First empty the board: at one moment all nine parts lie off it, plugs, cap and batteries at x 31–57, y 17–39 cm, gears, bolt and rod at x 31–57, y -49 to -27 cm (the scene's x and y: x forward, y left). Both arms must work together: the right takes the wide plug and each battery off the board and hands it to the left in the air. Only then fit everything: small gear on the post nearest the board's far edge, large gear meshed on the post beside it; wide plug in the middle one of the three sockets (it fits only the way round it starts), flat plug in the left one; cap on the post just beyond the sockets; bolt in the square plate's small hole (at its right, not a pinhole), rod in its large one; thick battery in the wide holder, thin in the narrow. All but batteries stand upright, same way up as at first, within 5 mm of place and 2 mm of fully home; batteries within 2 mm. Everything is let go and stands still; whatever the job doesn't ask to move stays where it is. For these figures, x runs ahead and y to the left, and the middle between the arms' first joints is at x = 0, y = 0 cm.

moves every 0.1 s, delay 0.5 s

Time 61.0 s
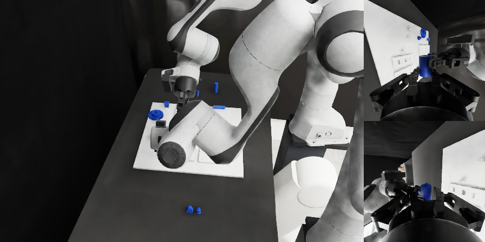C540 R497685462486551415509586551053e584564498 L504684459515549586507413549031e570562386

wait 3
R502495510
R503489519
R505482530
R506475536
R511475540501500500477 L498501494497500500490
R515479541504500500477 L497502489494500501490
R521489540510500499480 L496505478488500502490
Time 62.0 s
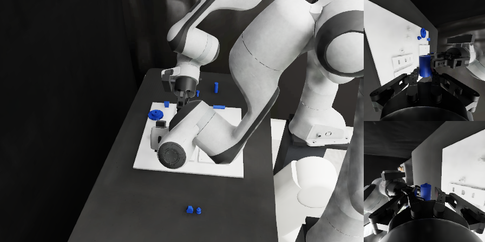C540 R497685463487552416509585551053e584563498 L504684459515549586507413549031e570562386

R527497538515500499490 L496507470483501502490
R526501528513500499500 L498504472484500501490
R529505527515500499500 L499504469482500501490
R531508530517500499500 L500505466480500501490
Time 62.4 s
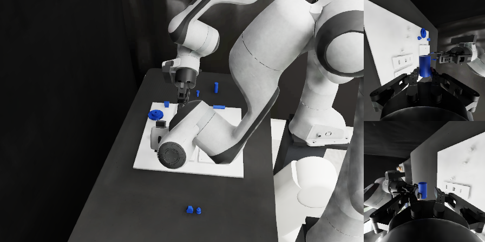C540 R498681477488556418509583555036e587562501 L503685458514551585508414551031e571562385

R528507526515500499500 L502505470482500500490
R529507529516500499500 L501505468482499501490
R531508532518500499500 L500506466480499501490
R528506527516501500500 L501505470482499501490
